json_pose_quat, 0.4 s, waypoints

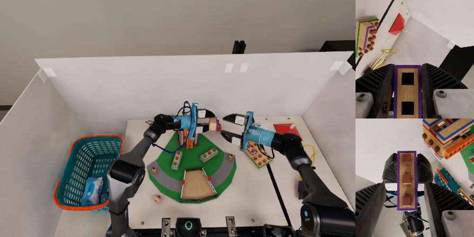R 380 -129 275, 57 77 -29, -54 9 -84, 49. L 436 -82 243, 26 -93 -26, 53 -9 84, 31. Camera -80 70 905, 63 0 -78, -2 -100 -1
{"right": {"position": [0.380, -0.129, 0.275], "rotation": [0.594, -0.674, 0.436, -0.041], "gripper": 0.049}, "left": {"position": [0.436, -0.082, 0.243], "rotation": [0.603, 0.734, 0.303, -0.074], "gripper": 0.031}}

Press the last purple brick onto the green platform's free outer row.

{"right": {"position": [0.405, -0.095, 0.261], "rotation": [0.603, -0.671, 0.430, -0.038], "gripper": 0.050}, "left": {"rotation": [0.603, 0.734, 0.303, -0.075], "gripper": 0.000}}
